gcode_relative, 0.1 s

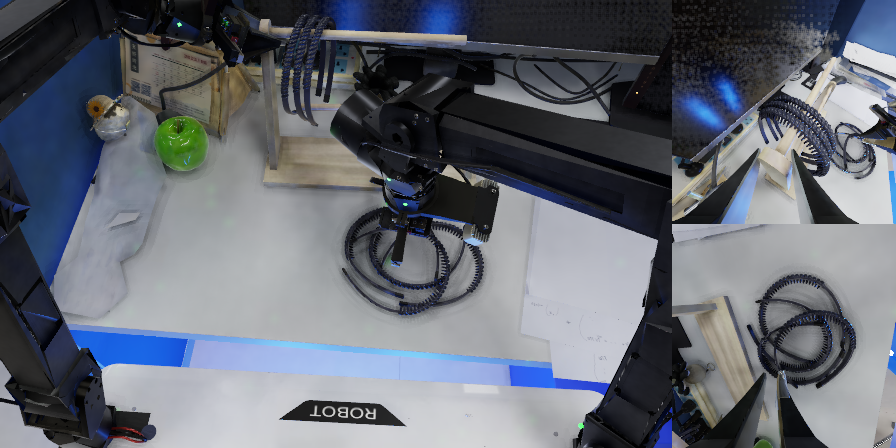R 275 -77 96, 25 -13 -96, -94 20 -27, 13. L 460 125 223, 38 -78 -50, -86 -50 12, 33. Camera -114 -7 704, 52 4 -85, 6 -100 -1

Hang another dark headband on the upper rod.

T1 G91 G1 X2.1 Y-0.3 Z-7.5 A0.0 B0.0 C0.0 S13.9
T2 G91 G1 X0.0 Y0.0 Z0.0 A0.0 B0.0 C0.0 S24.3
